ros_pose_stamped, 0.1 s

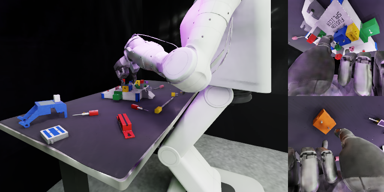R 237 -368 54, -10 11 -99, -80 58 15, 31, tips -40 -75 199, -36 -113 198, -18 -75 99, 1 -78 90, 19 -87 80. L 451 96 101, 6 -25 -97, 98 21 0, 53, tips -49 66 200, -48 128 200, -17 75 101, 3 76 93, 21 82 84. Camera -30 775 243, 47 -85 -26, -88 -48 0
right_pose: {position: {x: 0.2367, y: -0.3677, z: 0.0538}, orientation: {x: 0.450, y: -0.890, z: -0.074, w: 0.019}}
right_gripper: {position: 0.0312}
right_thumb: {thumb_x: -0.0397, thumb_y: -0.0746, thumb_z: 0.1995}
right_index: {index_x: -0.0364, index_y: -0.1126, index_z: 0.1979}
right_middle: {middle_x: -0.0175, middle_y: -0.0746, middle_z: 0.0989}
right_ring: {ring_x: 0.0011, ring_y: -0.0783, ring_z: 0.0905}
right_little: {little_x: 0.0194, little_y: -0.0866, little_z: 0.0800}
left_pose: {position: {x: 0.4506, y: 0.0957, z: 0.1006}, orientation: {x: 0.622, y: 0.772, z: -0.081, w: 0.102}}
left_gripper: {position: 0.0526}
left_thumb: {thumb_x: -0.0494, thumb_y: 0.0661, thumb_z: 0.1996}
left_index: {index_x: -0.0479, index_y: 0.1284, index_z: 0.2004}
left_middle: {middle_x: -0.0166, middle_y: 0.0748, middle_z: 0.1008}
left_ring: {ring_x: 0.0027, ring_y: 0.0758, ring_z: 0.0927}
left_little: {little_x: 0.0206, little_y: 0.0825, little_z: 0.0842}

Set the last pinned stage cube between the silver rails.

right_pose: {position: {x: 0.2110, y: -0.3857, z: 0.0518}, orientation: {x: 0.418, y: -0.906, z: -0.065, w: 0.029}}
right_gripper: {position: 0.0336}
right_thumb: {thumb_x: -0.0394, thumb_y: -0.0754, thumb_z: 0.1992}
right_index: {index_x: -0.0363, index_y: -0.1125, index_z: 0.1979}
left_pose: {position: {x: 0.4507, y: 0.0957, z: 0.1008}, orientation: {x: 0.622, y: 0.772, z: -0.082, w: 0.103}}
left_gripper: {position: 0.0550}
left_thumb: {thumb_x: -0.0491, thumb_y: 0.0668, thumb_z: 0.1995}
left_index: {index_x: -0.0475, index_y: 0.1276, index_z: 0.2003}
left_ring: {ring_x: 0.0028, ring_y: 0.0757, ring_z: 0.0928}
